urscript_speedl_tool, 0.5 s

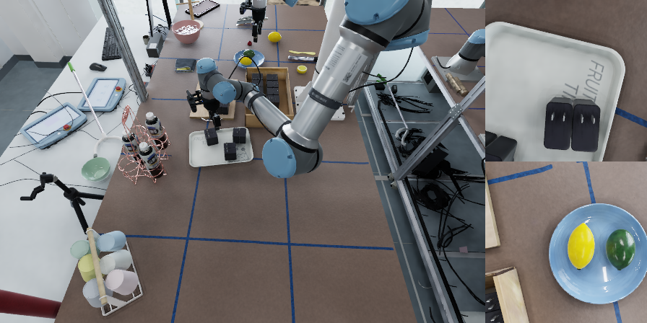R 82 806 1434, -1 100 -1, 29 1 96, 87. L -138 899 851, 0 100 -1, -36 1 93, 81. Camera 1008, 0 82 57, 100 0 0

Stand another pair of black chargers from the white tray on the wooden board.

speedl(in_tool([0.000, 0.000, 0.000, 0.00, 0.00, 0.00]), a=5) # right
rq_move(0) # right
speedl(in_tool([-0.001, 0.002, 0.000, 0.00, 0.00, -0.02]), a=5) # left
rq_move(19) # left
